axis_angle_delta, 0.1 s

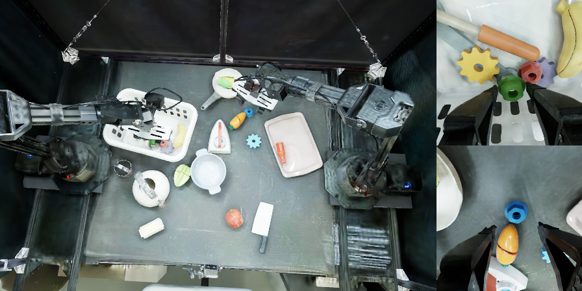R 229 -107 47, 1 1 -100, -50 -87 -1, 49. L 93 221 52, 1 -1 -100, -20 -98 1, 34. Camera -164 -11 962, 26 1 -97, 5 -100 0

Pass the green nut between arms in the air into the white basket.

right position: 0.0 -0.2 -0.5; rotation: -0.30 0.32 -0.90 1.1; gripper: 5.0
left position: -0.1 0.8 -1.0; rotation: 0.88 0.31 0.35 1.7; gripper: 2.3
